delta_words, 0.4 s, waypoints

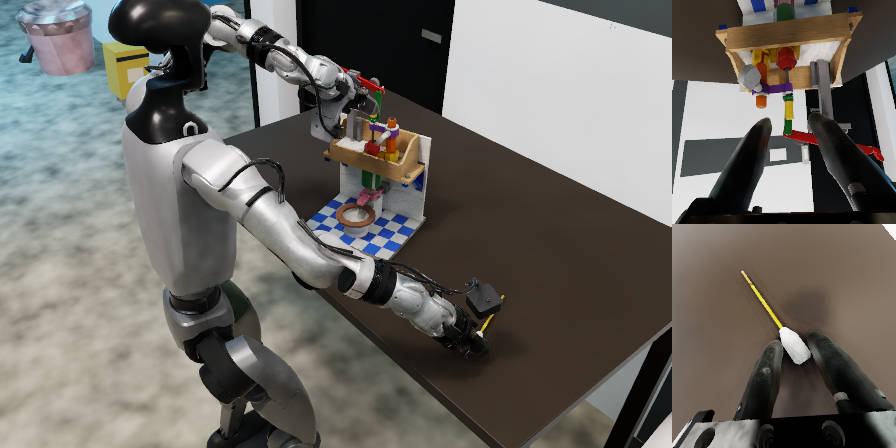R 237 768 693, 57 75 34, 49 2 -87, 28. L 50 493 1023, 47 62 63, -81 1 59, 40. Camera 783, 0 60 80, 100 0 0

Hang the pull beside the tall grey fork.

R left 13 up 15 away 4 ccw 5 close 28 L right 0 tipaway 0 open 1
